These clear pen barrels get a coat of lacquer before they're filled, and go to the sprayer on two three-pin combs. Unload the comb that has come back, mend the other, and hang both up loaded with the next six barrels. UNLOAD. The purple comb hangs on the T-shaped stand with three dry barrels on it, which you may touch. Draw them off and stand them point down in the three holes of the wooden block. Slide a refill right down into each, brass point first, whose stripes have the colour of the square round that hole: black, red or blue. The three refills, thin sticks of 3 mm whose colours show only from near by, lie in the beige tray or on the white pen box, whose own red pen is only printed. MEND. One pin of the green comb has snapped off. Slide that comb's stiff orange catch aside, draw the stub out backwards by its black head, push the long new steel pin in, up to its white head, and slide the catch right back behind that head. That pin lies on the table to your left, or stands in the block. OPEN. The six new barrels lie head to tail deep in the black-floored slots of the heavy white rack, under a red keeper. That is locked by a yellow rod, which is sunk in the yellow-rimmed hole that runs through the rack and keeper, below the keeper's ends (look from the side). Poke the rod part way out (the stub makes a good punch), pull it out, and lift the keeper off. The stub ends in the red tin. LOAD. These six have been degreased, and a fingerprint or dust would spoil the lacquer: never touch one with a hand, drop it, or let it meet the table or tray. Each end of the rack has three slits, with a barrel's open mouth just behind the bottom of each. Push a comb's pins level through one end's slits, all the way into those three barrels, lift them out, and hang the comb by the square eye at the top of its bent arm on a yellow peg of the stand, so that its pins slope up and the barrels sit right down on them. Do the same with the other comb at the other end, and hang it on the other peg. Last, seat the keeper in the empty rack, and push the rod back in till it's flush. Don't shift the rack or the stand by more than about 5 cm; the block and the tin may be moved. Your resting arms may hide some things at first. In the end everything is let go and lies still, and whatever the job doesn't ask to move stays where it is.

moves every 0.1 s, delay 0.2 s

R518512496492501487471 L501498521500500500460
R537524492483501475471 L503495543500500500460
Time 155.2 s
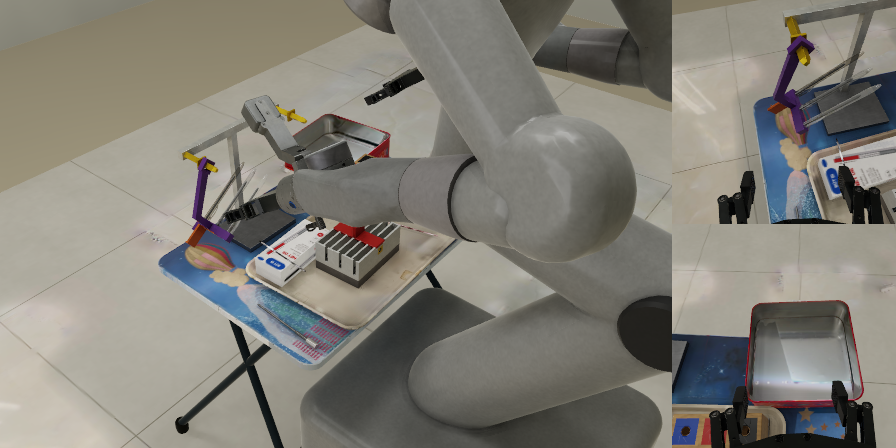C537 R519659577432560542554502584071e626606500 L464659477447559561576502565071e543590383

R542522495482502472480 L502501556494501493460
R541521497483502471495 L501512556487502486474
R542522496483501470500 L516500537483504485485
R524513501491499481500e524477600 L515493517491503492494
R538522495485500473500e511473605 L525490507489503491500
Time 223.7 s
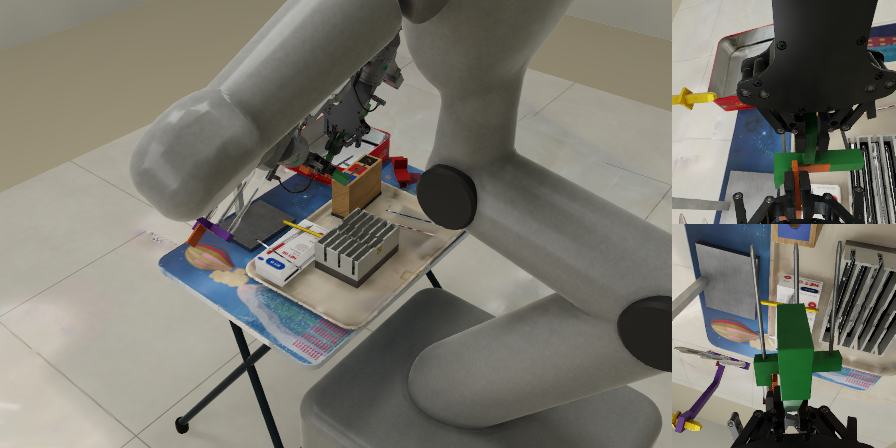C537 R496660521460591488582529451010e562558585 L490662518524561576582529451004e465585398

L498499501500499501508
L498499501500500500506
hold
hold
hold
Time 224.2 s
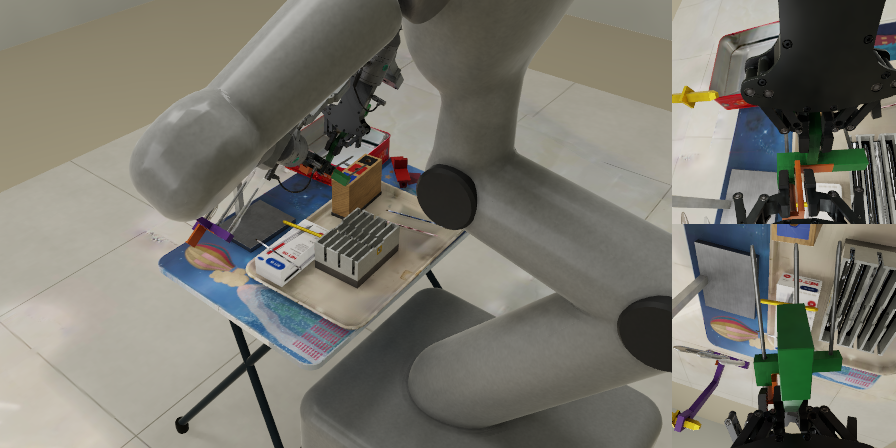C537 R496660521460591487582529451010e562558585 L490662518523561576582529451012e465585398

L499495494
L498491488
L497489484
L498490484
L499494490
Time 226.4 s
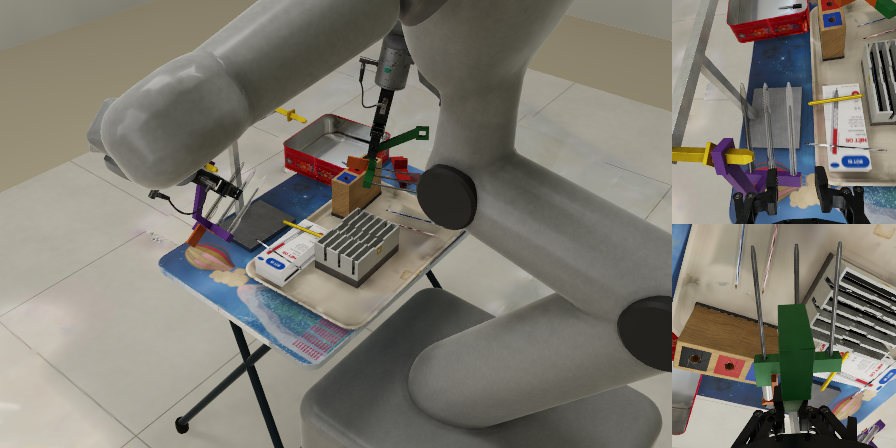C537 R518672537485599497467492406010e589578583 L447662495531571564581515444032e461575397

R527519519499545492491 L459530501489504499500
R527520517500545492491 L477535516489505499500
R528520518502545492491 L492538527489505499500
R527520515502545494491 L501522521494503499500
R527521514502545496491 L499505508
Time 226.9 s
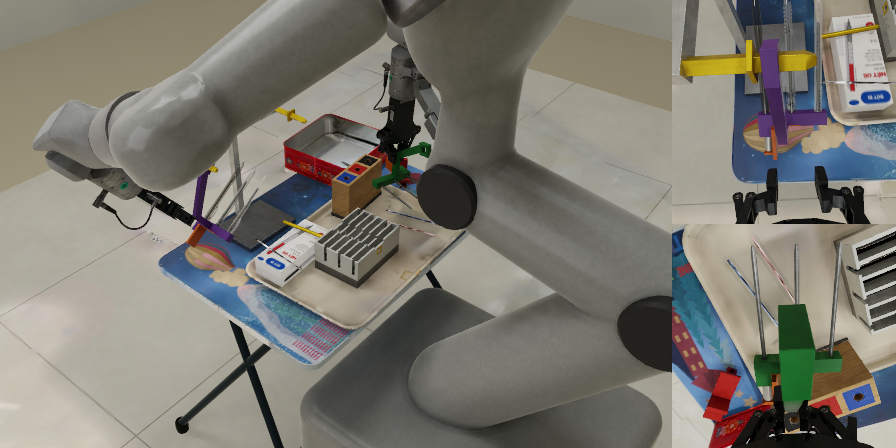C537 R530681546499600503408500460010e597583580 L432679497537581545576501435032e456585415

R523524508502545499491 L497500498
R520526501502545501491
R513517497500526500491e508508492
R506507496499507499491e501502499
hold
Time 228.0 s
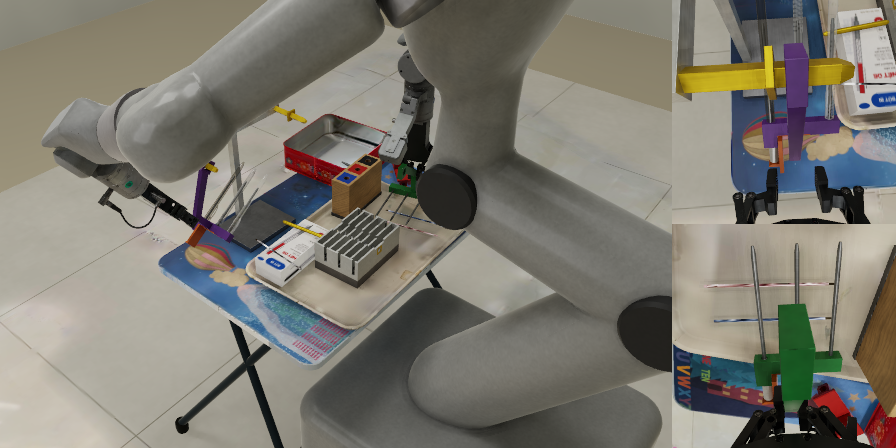C537 R537694547503600506417499556010e603592573 L432680499537582543576500435032e456587423

hold
hold
hold
hold
hold
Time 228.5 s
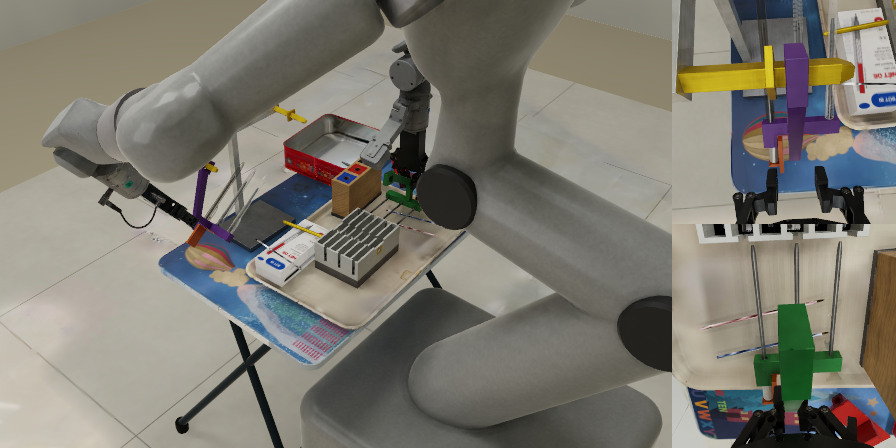C537 R537695545503600504420500561010e602596569 L432680499537582543576500435032e456587423

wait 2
R500501499 L506506507500500500490
R499501498 L512512513500500500490
R499501498 L514512515500500500493
L512510511
R497500496 L507506506500500500477
R495500492 L505503503501501499477
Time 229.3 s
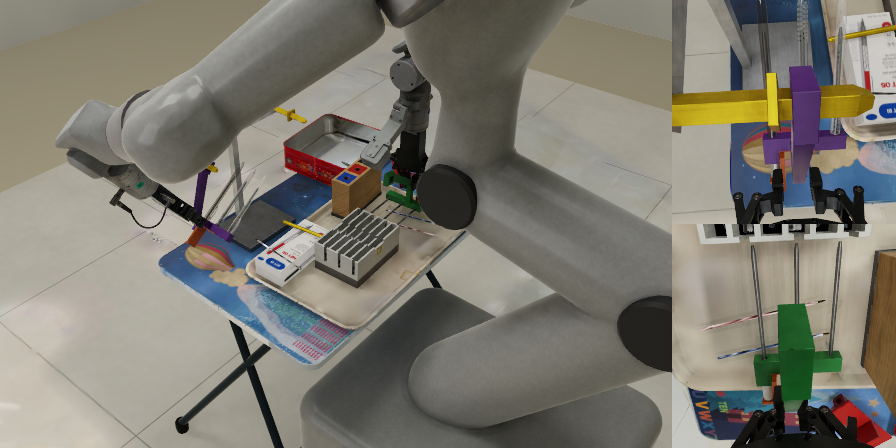C537 R536695544503600504420500561010e602597568 L435684504536583543576500435023e457589425

R493500490 L503501501501500500488
R492500491e494509492 L502501500500500500490
R495500495e497507494 L502501500500500500490
R498501496 L502501501500500499490
L502501501
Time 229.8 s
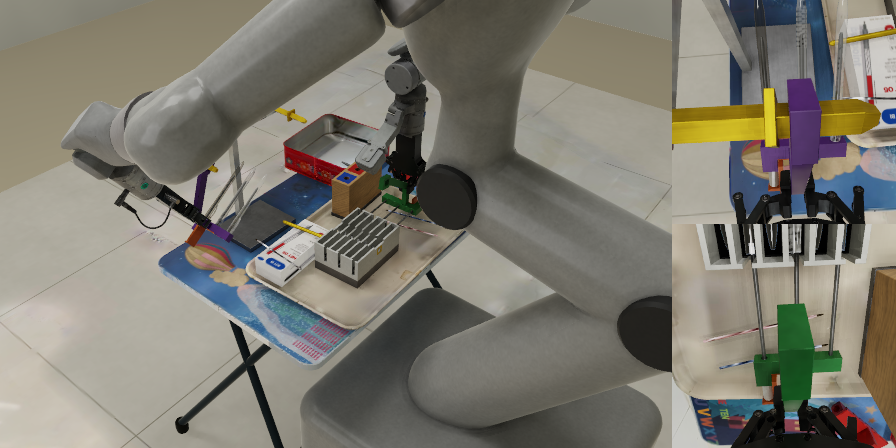C537 R534695541503600504420500560010e600599567 L436684504537582543576500435010e457590425

hold
hold
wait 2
R496500495
R492500489
R485500480
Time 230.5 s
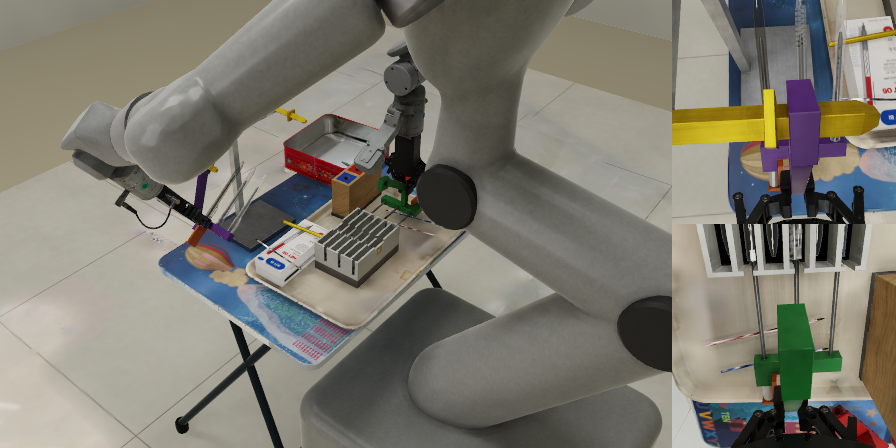C537 R533695540504600504421500561010e598600565 L436685504537582543576500435010e457590426

R480500474
R477499470
R476499471
R482499479
R488499486
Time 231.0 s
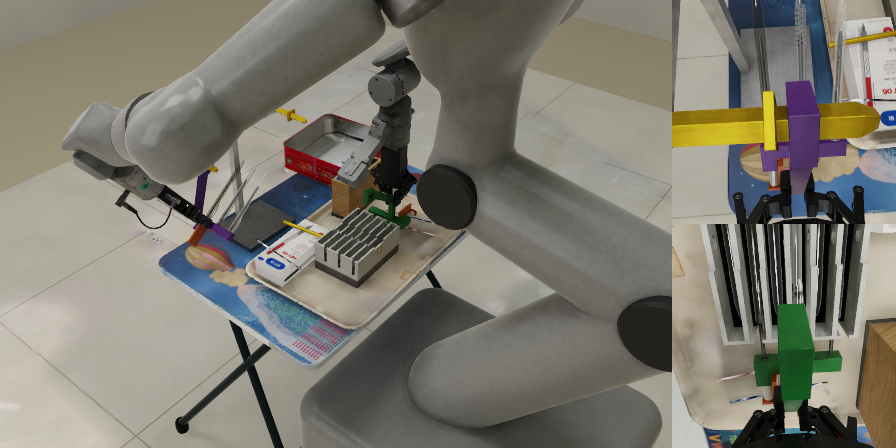C537 R524695527504600504421500561010e590605562 L437685504537582544576500435010e457590426

R495500494
R497500498
hold
hold
hold
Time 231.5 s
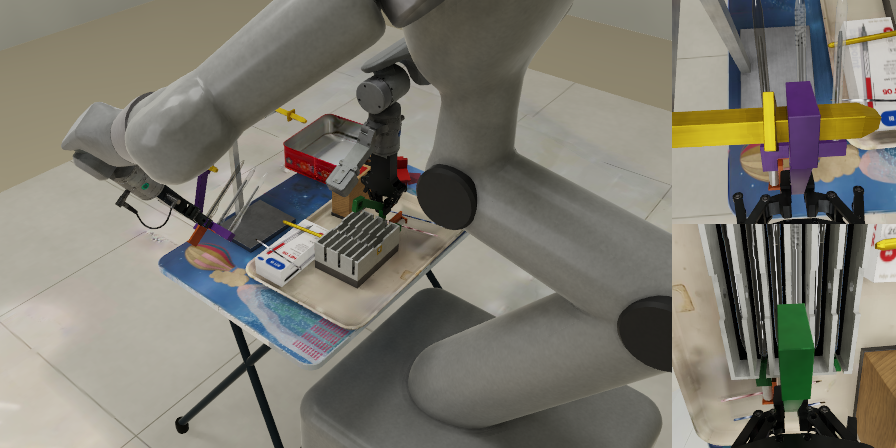C537 R521695524504600504421500561010e585606559 L437685504537582544576500435010e457590425

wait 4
R500497500 L503499497
R501495500 L506499494
R500491500 L513499488
R501490501499500501491 L518499484
R501487500497501502491 L521499481
R502484502496501503491 L521499480
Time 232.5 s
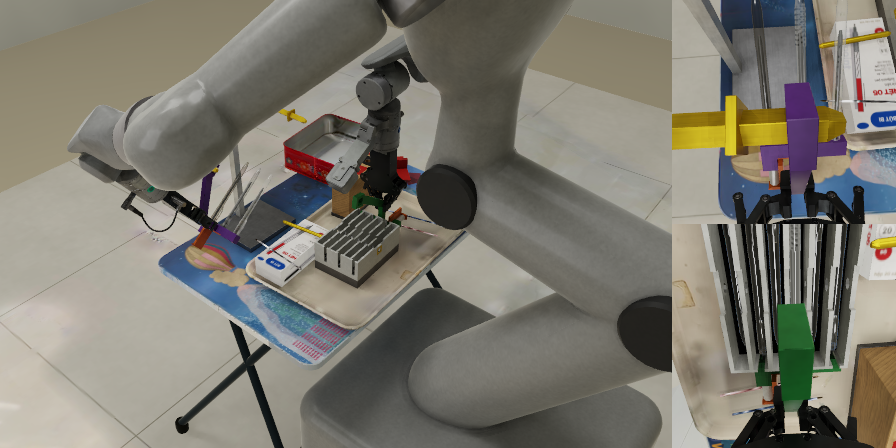C537 R521692524503600504420500560010e586606560 L441685501537582544576500436010e458589419

R502478502495500504491 L517497482
R503475502494500504491 L514497483
R496469507492501506491 L505487472501495496490
R490464513490502508491 L499477459502490491490
R475465525487503511491e523484513 L504473461503484485490
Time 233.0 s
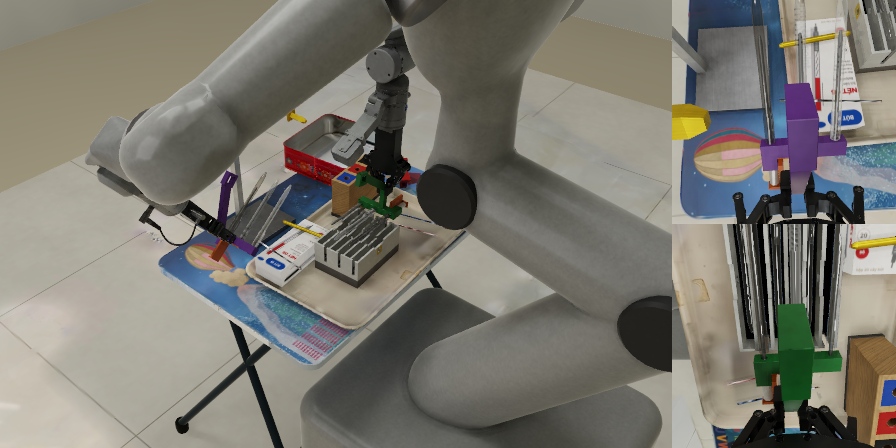C537 R521681524496600493420501560010e593602564 L450683491538581545578498437010e460584406

R464470534485503513491e517486511 L517472473503481481490
R456478544486505514491 L530471482502481479490
R454484546486505514491 L535468486502482479490
R456493544487504511491 L540469491502484478490
R455497543489504509491 L541471494502484477490
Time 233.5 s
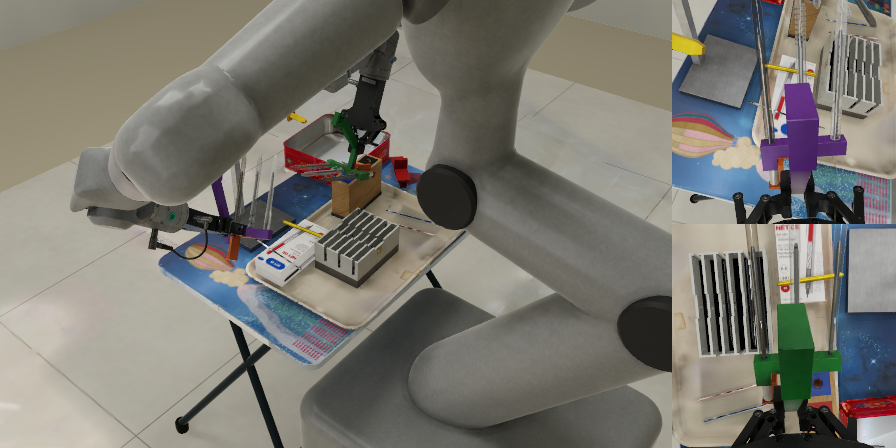C537 R503667539474591468422500563010e598598568 L459668478545564563589471465010e465575391

R467500530494503505491 L539475500502485475490
R480503519e482496507 L538480502501487474490
R492507507e490495506 L538482508502488474490
R498511505 L539482511502489474490
R502517501 L542483515502491473490
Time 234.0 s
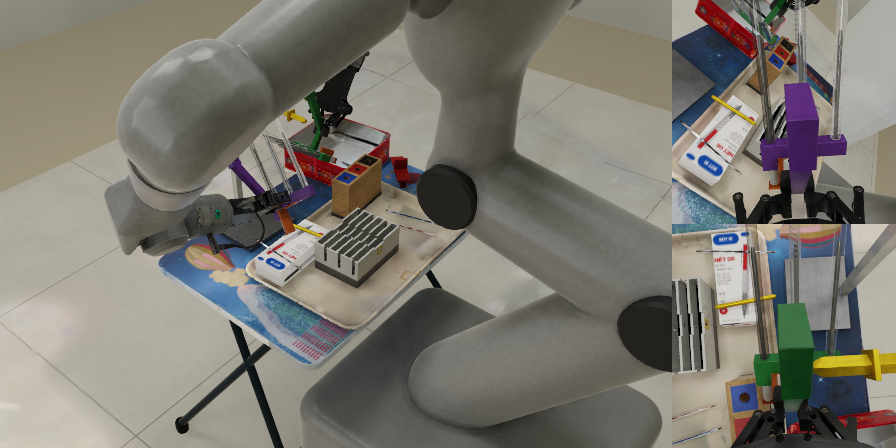C537 R489669552466585460424500565010e592598569 L478657479549541577574434488010e469570384

R502520500 L543483519502492472490e512519498
R504525500 L544485524502493471490e514526501
R503527501 L543486528502493471490
R503527500 L543488532502495471490
R503525500 L542490535503496471491
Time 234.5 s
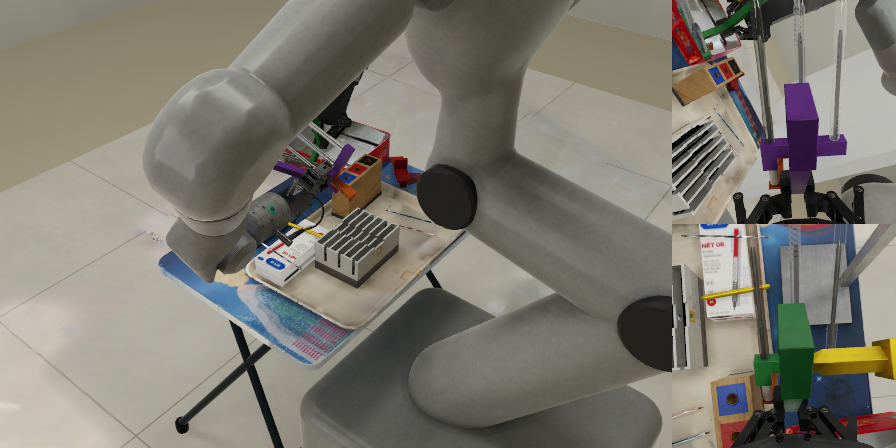C537 R490679553465585461424499565010e590599568 L499650489550514585534406496010e473578385

R503514500 L524494522502498484490
R502505500 L508497507501500495490
L498499501
L497498501
L497497502
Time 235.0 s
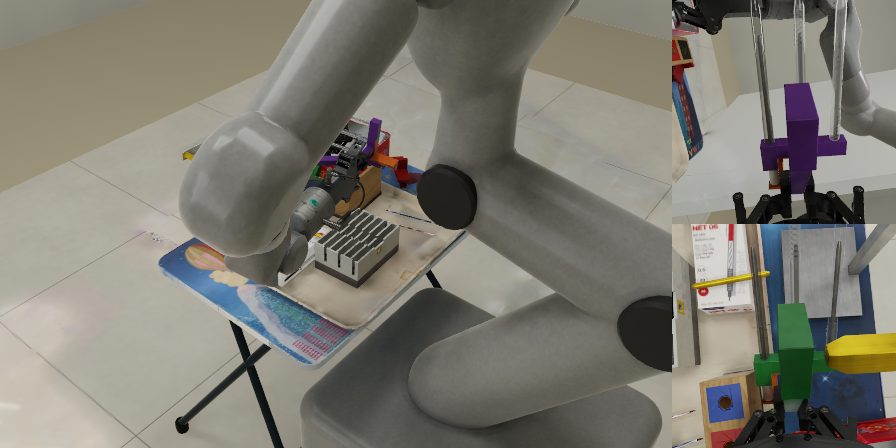C537 R491685553466585460424500565010e588601566 L511649497550501587510401496010e477588388

L497497502
L497497502
L497496502
L497496502
L498497501
L498497501
L498498501
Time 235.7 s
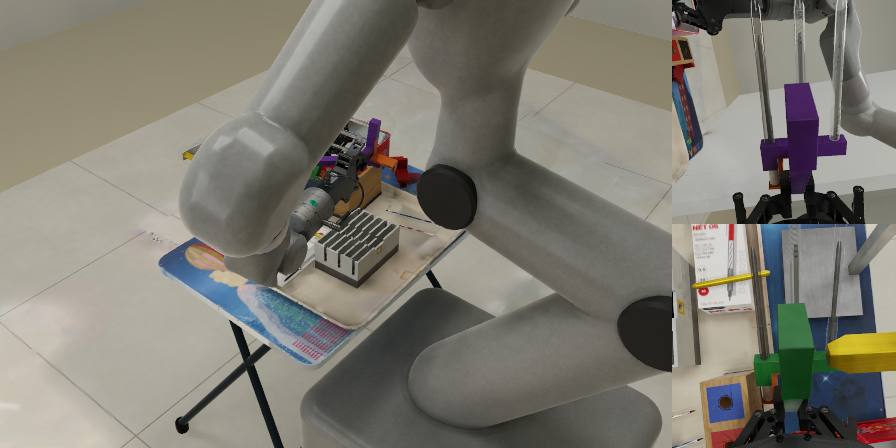C537 R491685553466585460424500565010e588601566 L510648497550501587510401495010e477588388

L498499501
L499499501
hold
R500500501
R500500503500499500491
R500500503
R499499502
R496499503
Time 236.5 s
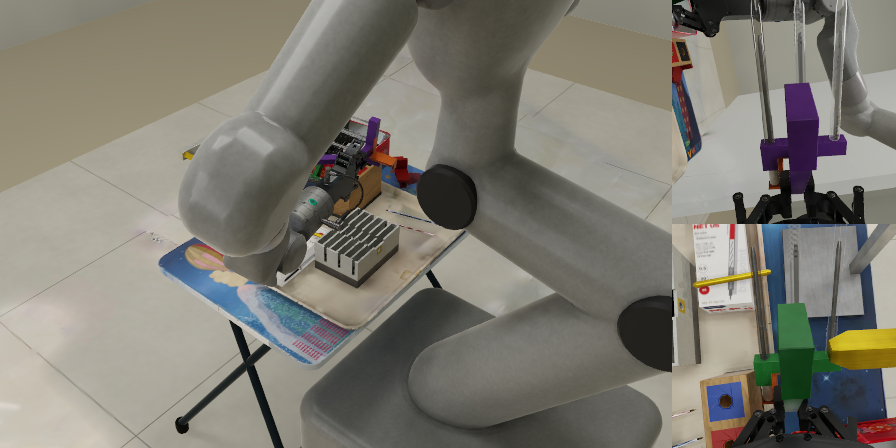C537 R491685554466585460424500565010e588601566 L510648497549500587510401495010e477588388

R493499505
R492500507
R492500507
R491500508
R490500509
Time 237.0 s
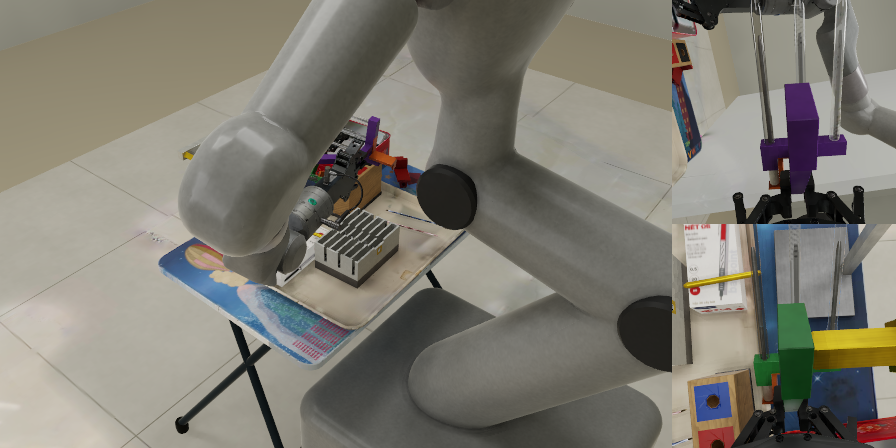C537 R488685556466585460424500565010e585601566 L510648497549500587510401495010e477588388

R489500510
R489500509
R493500505
R498500502
hold
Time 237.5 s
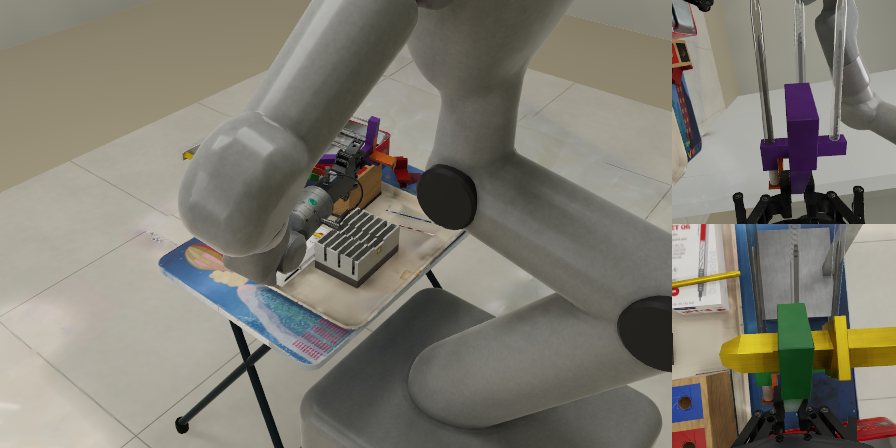C537 R484685560466585460424500565010e580600567 L510648497549500587510401495010e477588388

hold
R500500500500500500523
R500500500500500500523
R500500500500500500519
R500500501500500500505
R500501501
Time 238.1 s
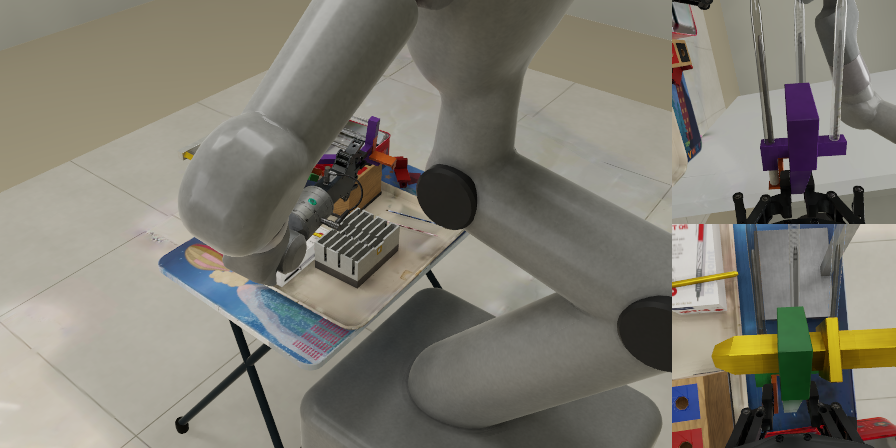C537 R484685560466585460424500565031e579600567 L510648497549500587510401495010e477588388

R501501500
hold
R505498505
R510496510
R513495515
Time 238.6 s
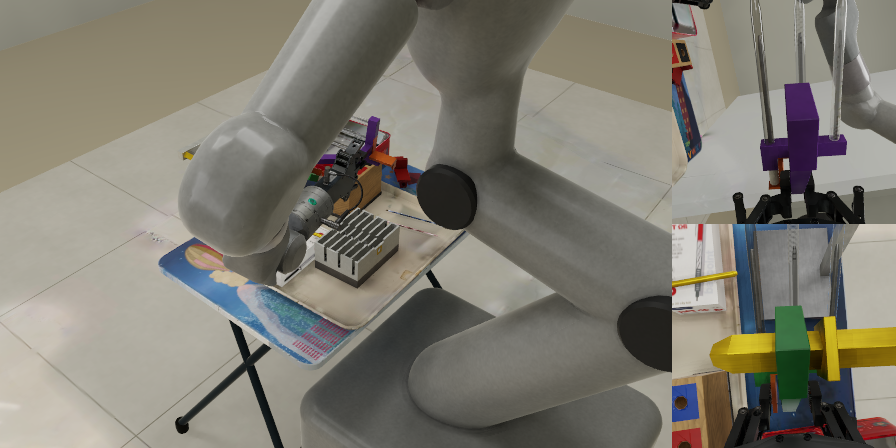C537 R484685560466585460424500565032e580600567 L510648497549500587510401495010e477588388

R513495514
R516484519500491512500
R518474525499482525500
R521473507501481529492
R519475482502483529492
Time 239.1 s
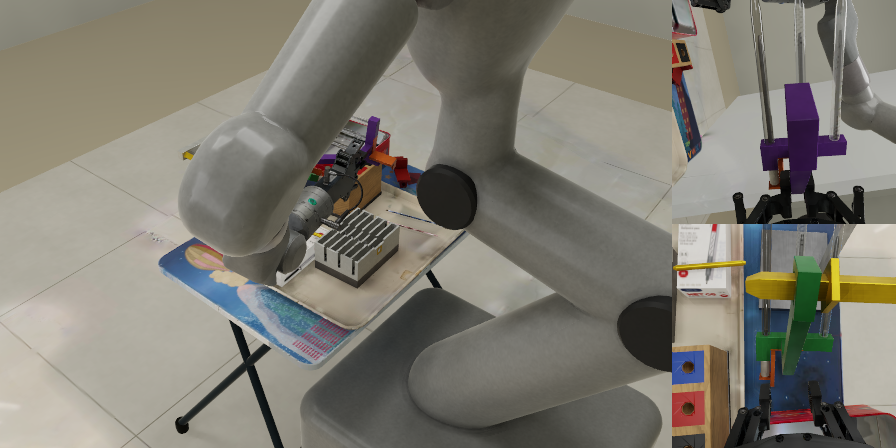C537 R490677568457577453416485553032e588597569 L510648497549500587510401495010e477588388

R517479460503483531494
R515482458505484531500
R515485454505486531500
R512484455506488532500
R514485454507490533500
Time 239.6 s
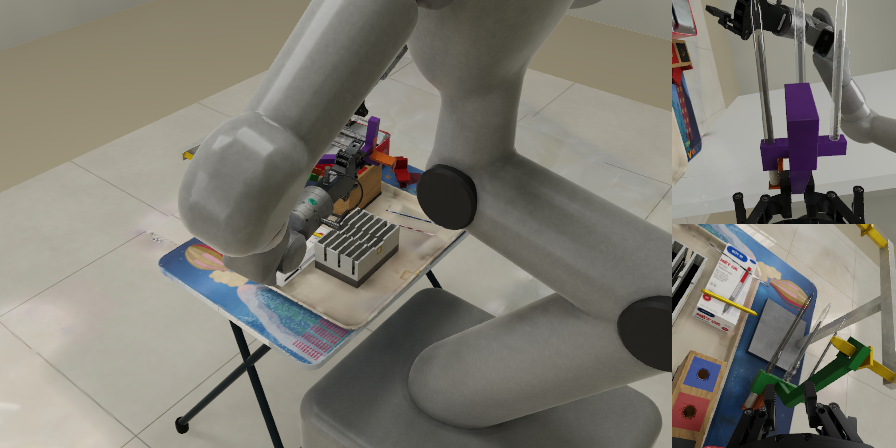C537 R495664552435549442429434525024e605597566 L510648497549500587510401495010e477588388

R513484453506492534500
R515484452507495535500
R516482452508496536500
R517481449510498538500e516505481
R517481445511499540500
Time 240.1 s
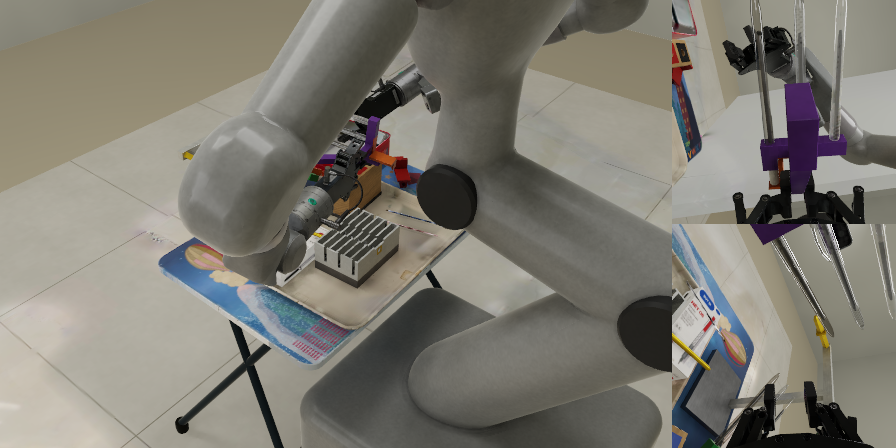C537 R500657532423517439475403505024e615603555 L510648497549500587510401495010e477588388

R515490460506498524500
R507499485500499505500
hold
hold
hold
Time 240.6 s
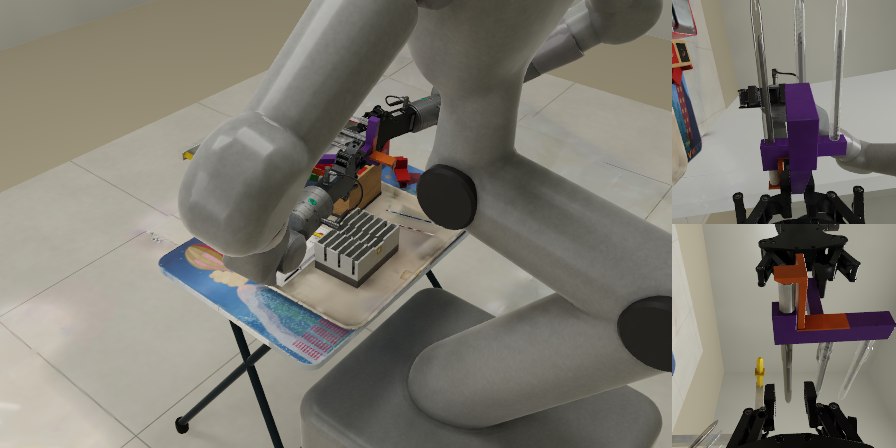C537 R504652519421496438510401495024e618605549 L510648497549500587510401495010e477588388

R494500496
R487500491
R483498488
R483498488
R487499490
R490499492
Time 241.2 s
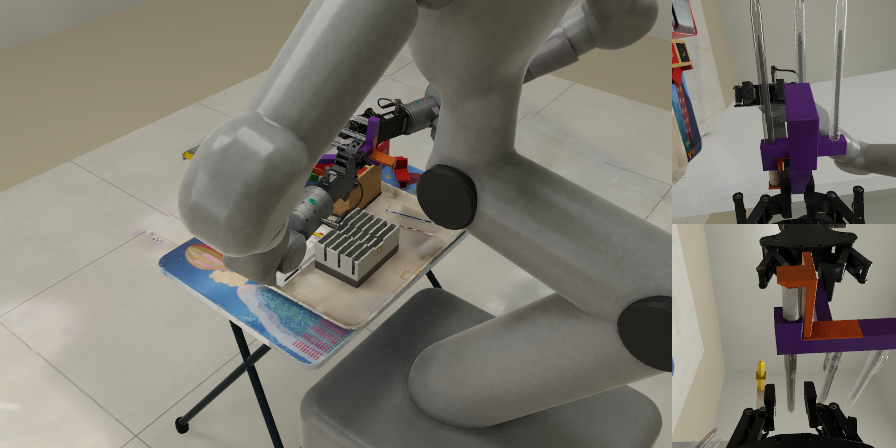C537 R499652515421496439509401495024e615607548 L510648497549500587510401495010e477588388

R495500496499500501476
R498500498499500501476
R499501499500500500486
R499501499500500500493
R499500499500500500493
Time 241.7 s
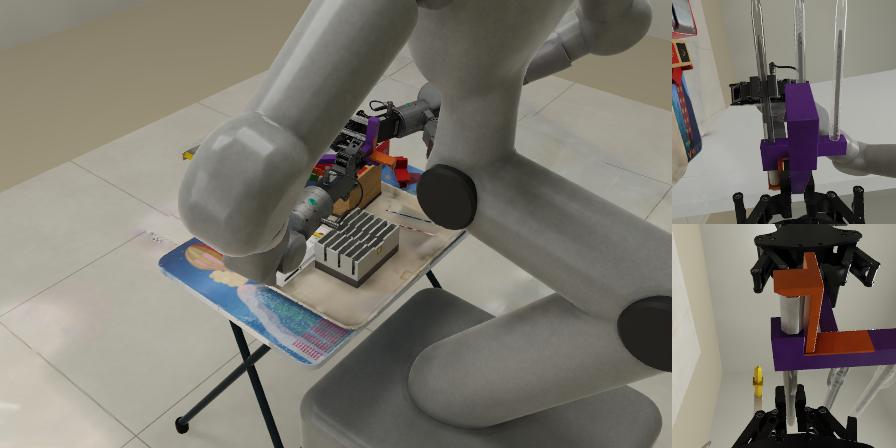C537 R497652514421495439510401496007e612609547 L510648497549500587510401495010e477588388

R500500499500500500493
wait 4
R490499504
R481498509
R464496518
R453494524
R447493528
R448492528
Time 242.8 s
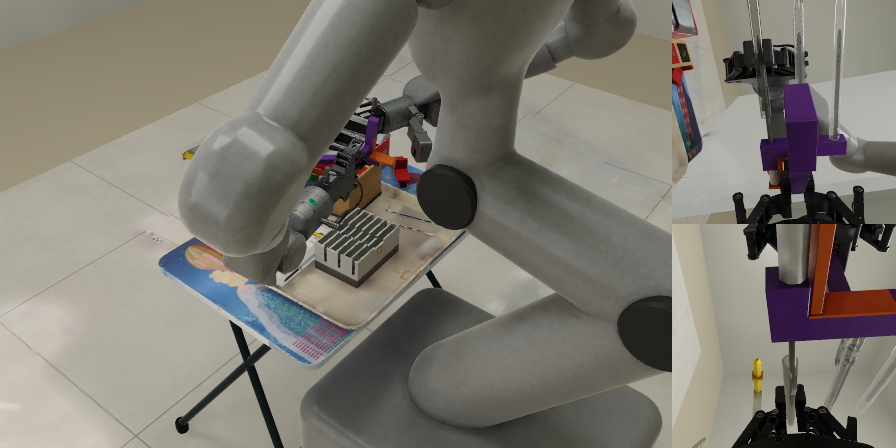C537 R485651519421495439509401496007e604610548 L510648497549500587510401495010e477588388

R462494520
R476495512
R499504508491502488493
R513509509481504475493
R523511512477507472493
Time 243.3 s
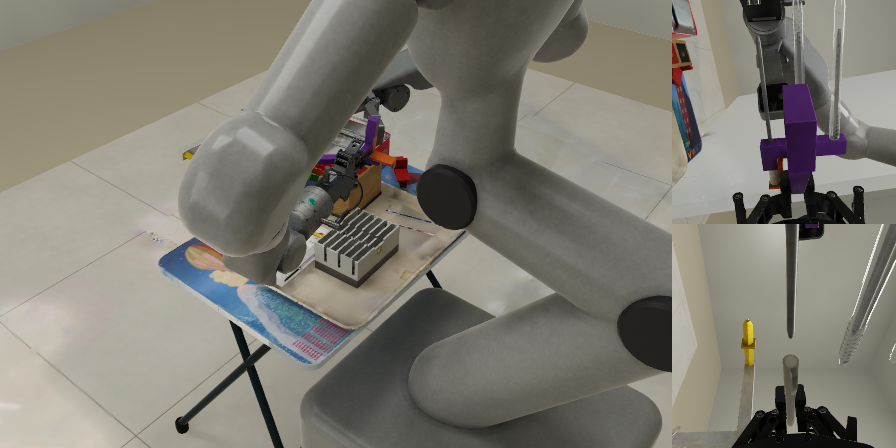C537 R469649528420497440503400501007e592612550 L510648497549500587510401494010e477588388

R524509514477509473493
R524509514476510473493e535492503
R524508514476510473493e534486512
R526511512475511472493
R526511511475512474493
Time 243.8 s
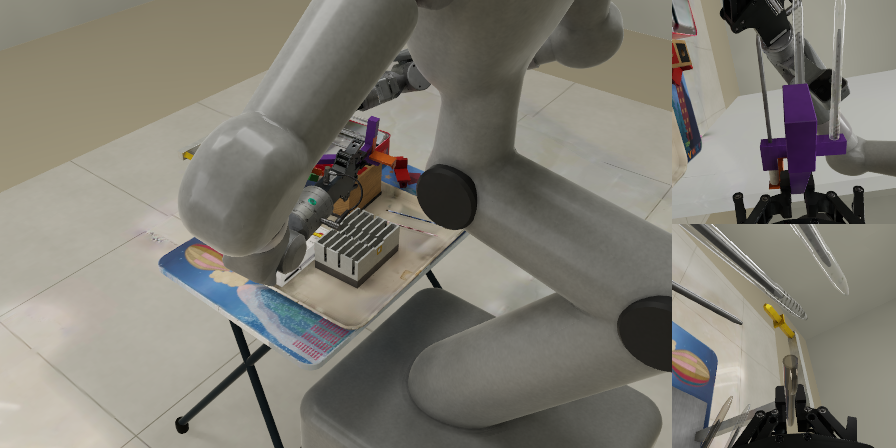C537 R479653536414515451461420545007e605611546 L510648497549500587510401494010e477588388

R525511511476514476493
R523509514476516477493
R524509512475517478493
R524510511476518479493
R529518507480515483493
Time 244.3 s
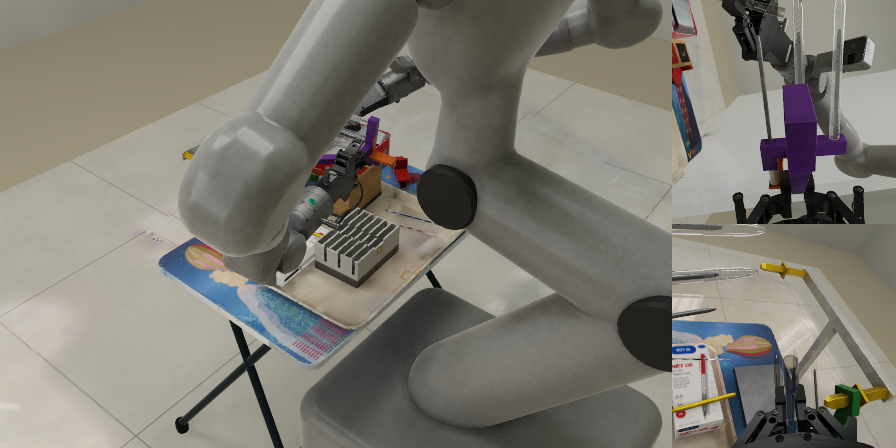C537 R491659543413533464454472584007e620605547 L510648497549500587510401494010e477588388

R534524504484512488493
R523518502492507493493
R509509502498503497493
R500501502
R500500502
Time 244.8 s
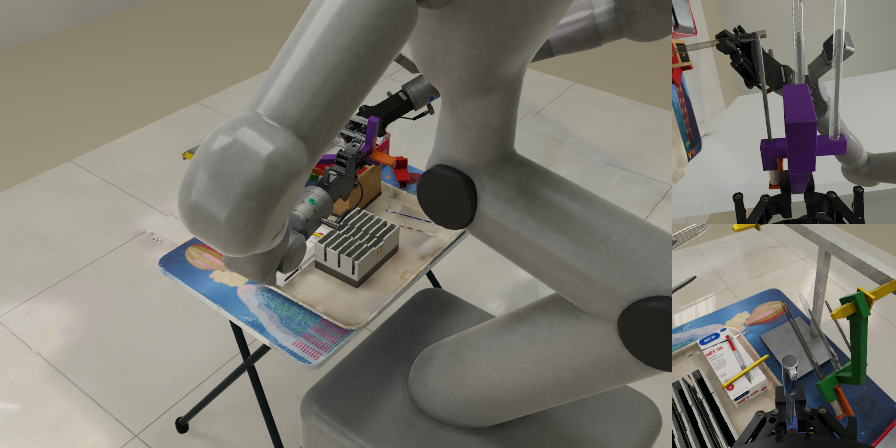C537 R502666544414542470467500594007e627602544 L510648497549500587510401494010e477588388

R500500502
R500500502
R499499502
R499499502
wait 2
R499508501
R499517501
R500522500
R500521499
R500521499
R499521498
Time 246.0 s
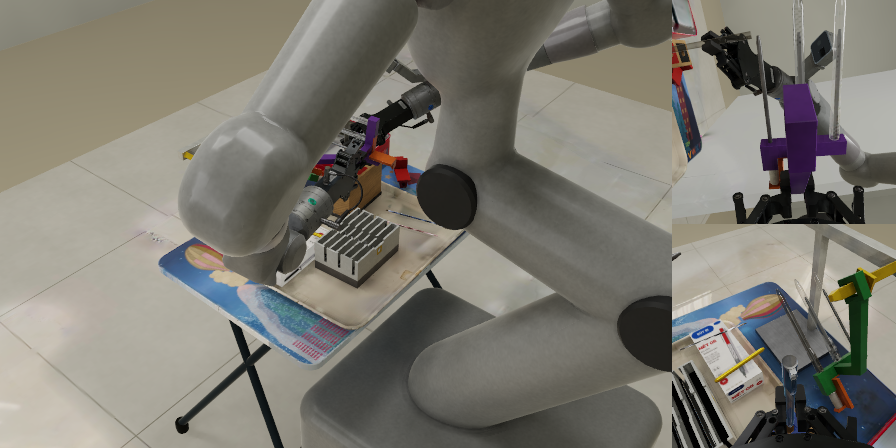C537 R502673545414542471468500595007e625604543 L510648497549500587510401494010e477588388

R499521499
R499520499
R500513499
R500505499
R499501499500499500517
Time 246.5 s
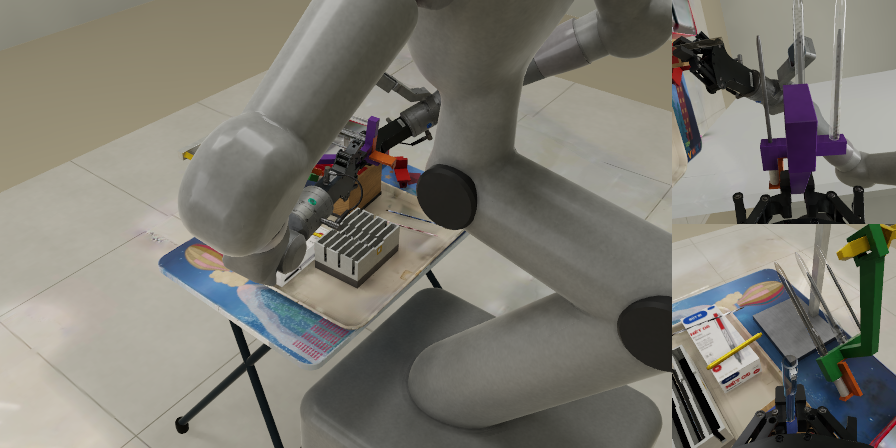C537 R502682545414542471468500595007e621607541 L510648497549500587510401494010e477588388

R499501499500499500517
R499500499500500500514
R500501498
R500501498
R500501498
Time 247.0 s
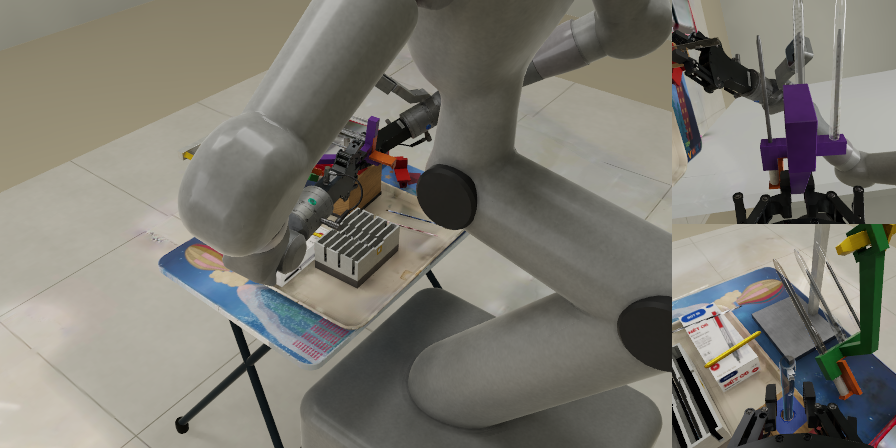C537 R502682545414542471468500595023e621606542 L510648497549500587510401494010e477588388

R501501498
R501501498
R501501498
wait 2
R513494503
R525487508
R528480513511492507500
R522475512520483515500
R512473502523482519500
R505473495524484520500
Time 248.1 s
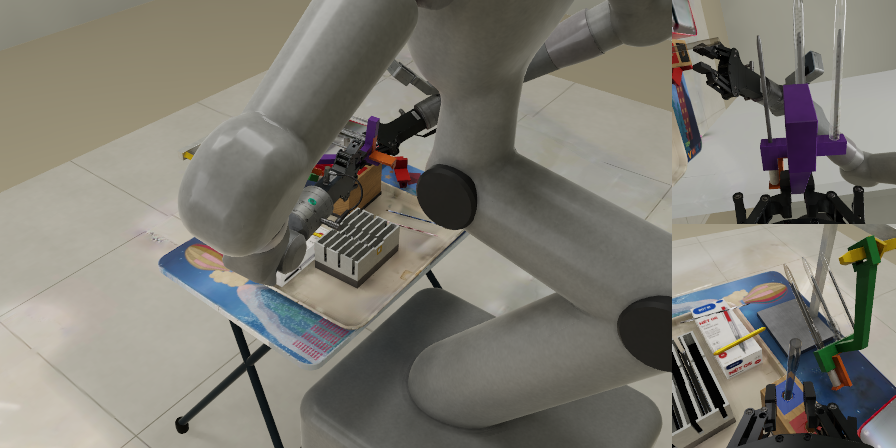C537 R511674547414536465457483589023e626602544 L510648497549500587510401494010e477588388

R498474484524485521500
R494475480524485521500
R491475477522487523500
R490475478522488524500
R491476476522490524500
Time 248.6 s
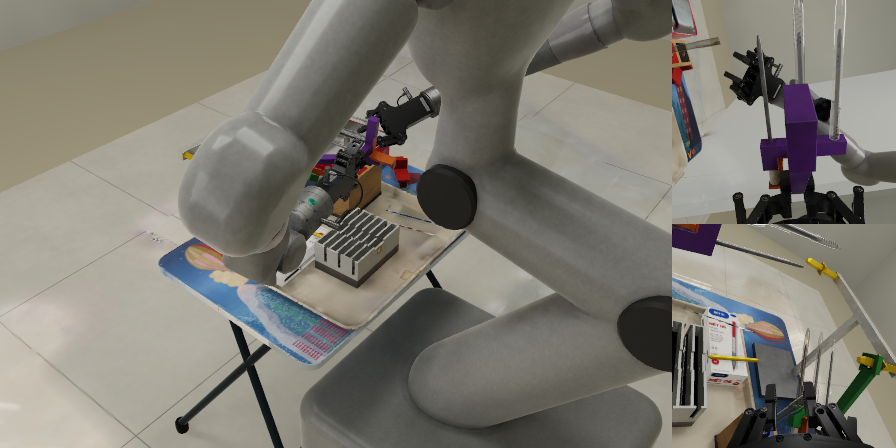C537 R510661538414521453453431555023e627602543 L510648497549500587510401494010e477588388

R491475477522491525500
R493475477521492527500e495505493
R493474476522492528500e498497512
R495474471524491530500
R494474470523492530500
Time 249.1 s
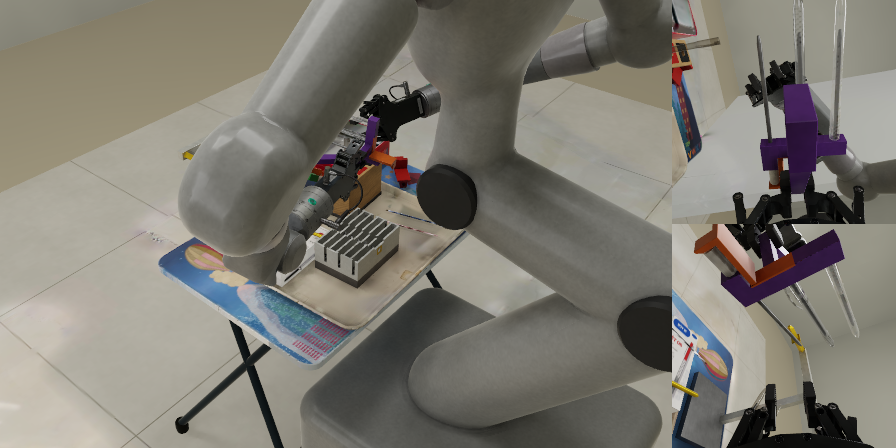C537 R507651526417505445484402515023e623608535 L510648497549500587510401495010e477588388

R487486476512496517500
R481494482503498504500
R481497487
R485496490
R489498493
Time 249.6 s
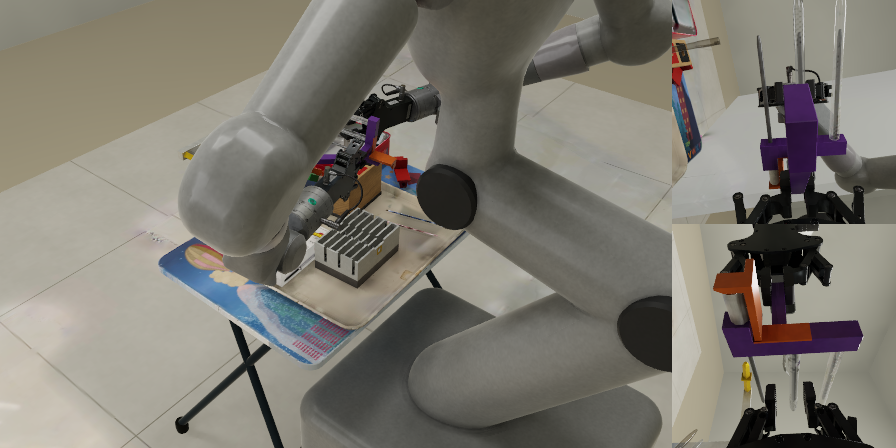C537 R501644515421496439509401495023e620609537 L510648497549500587510401495010e477588388

R491498495
R495499498500500501477
R498499500500500501477
R499500501501501500487
R499500501501501500493
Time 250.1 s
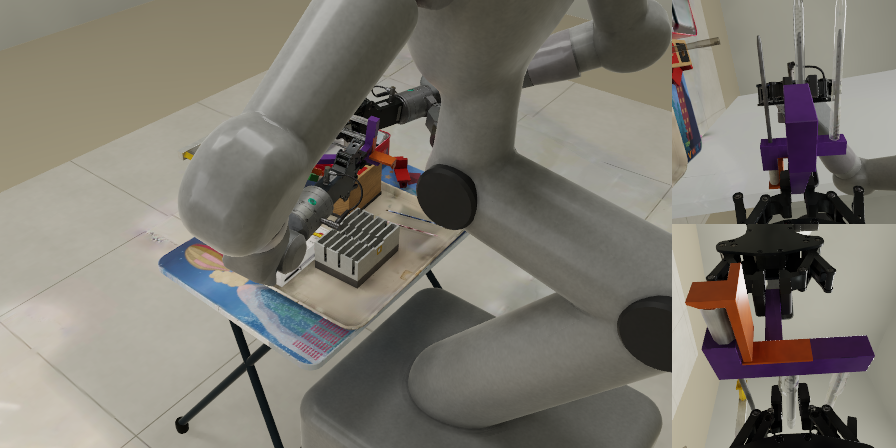C537 R498644512421494438510401496007e618610536 L510648497549500587510401495010e477588388

R499500501500500500493e500499505
R499500502500500500493e500499505
R500501502
R500501502
R500501502
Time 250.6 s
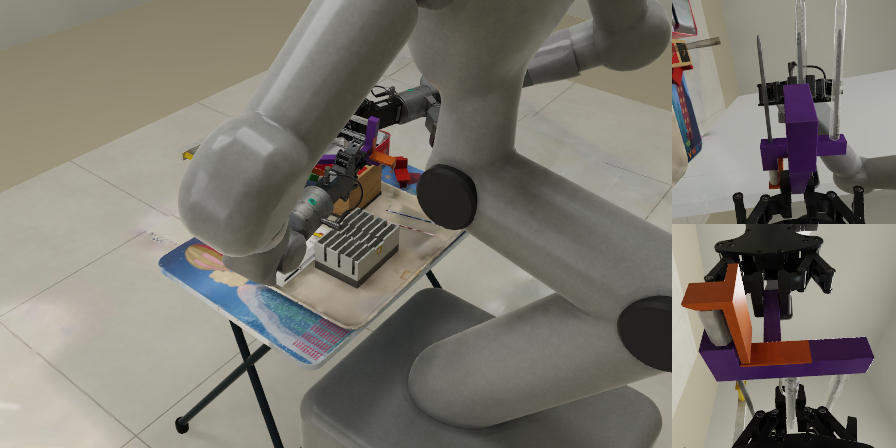C537 R497644512421495438510401496007e617610537 L510648497549500587510401495010e477588388

R500501502
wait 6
R490499506
R480497511
R464495519
R454494524
R448492527
R448492527
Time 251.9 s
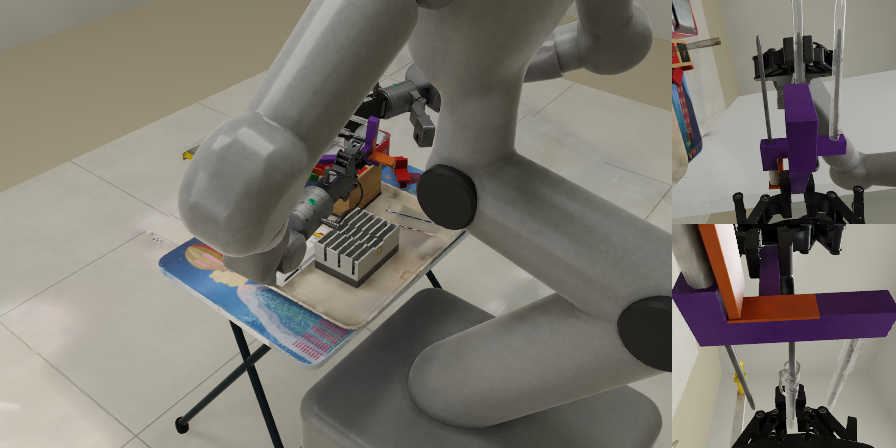C537 R486643519421495438509401496007e608613539 L510648497549500587510401495010e477588388

R462493519
R476494511e477497514
R503496515491501490493e507496507
R524496525484503479493
R534496528480506475493
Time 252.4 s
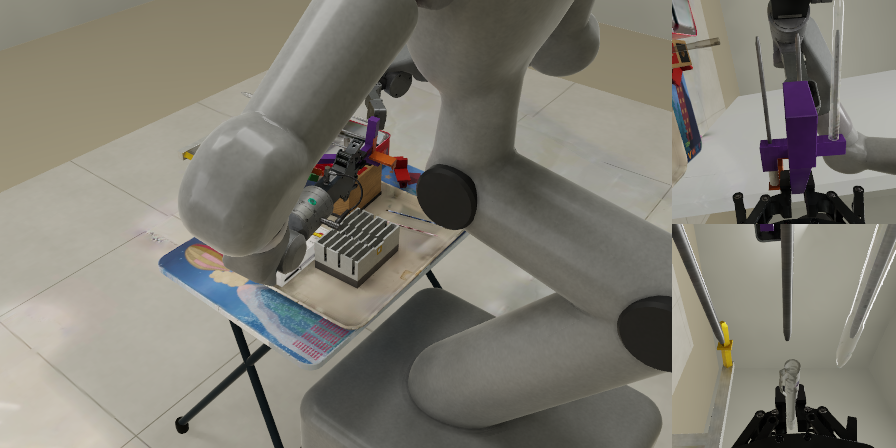C537 R471640529420496439504400501007e596614545 L510648497549500587510401494010e477588388

R534497525479507475493e544485511
R537499524478508473493e550473527
R542504523476508470493e553465532
R545504520474510469493e553461527
R545503518474511470493e549459522
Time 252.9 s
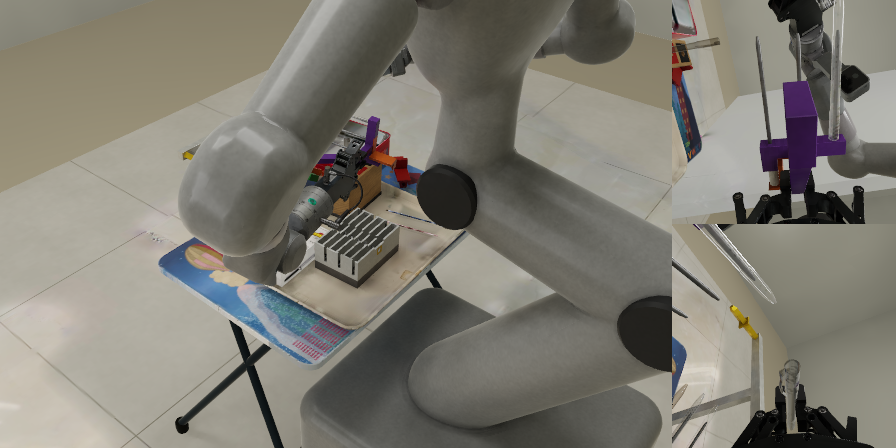C537 R484638543414510450469412536007e612607548 L510648497549500587510401494010e477588388

R543506515476511473493
R538507515478512477493
R531518512478514479493
R526528508478515480493
R517535502478516480493
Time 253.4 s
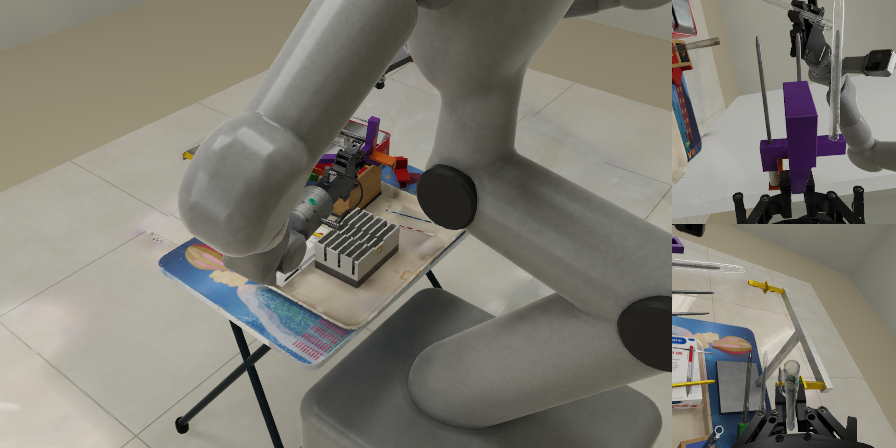C537 R503642554413530462452458577007e630592556 L510648497549500587510401494010e477588388

R510537499478517481493
R503543493483512488493
R500552489488507494493
R498542493494503498493
R497527496
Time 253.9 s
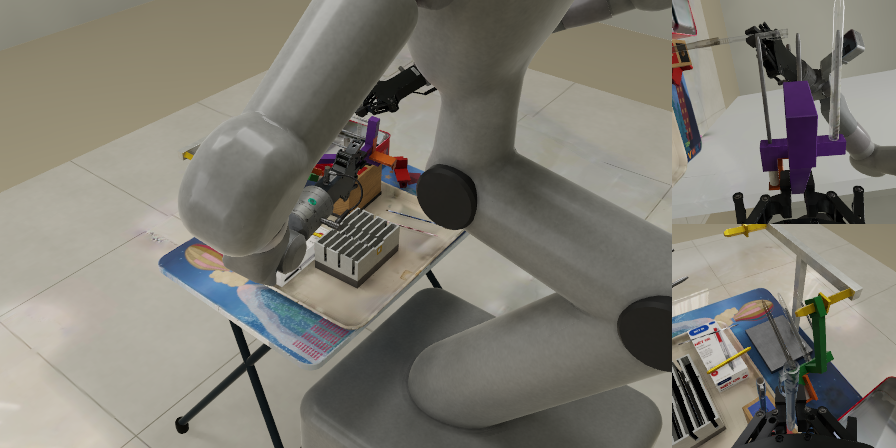C537 R508664554414543471467498594007e631593552 L510648497549500587510401494010e477588388

R497519499
R498519498
R499519498
R500520499
R500520499
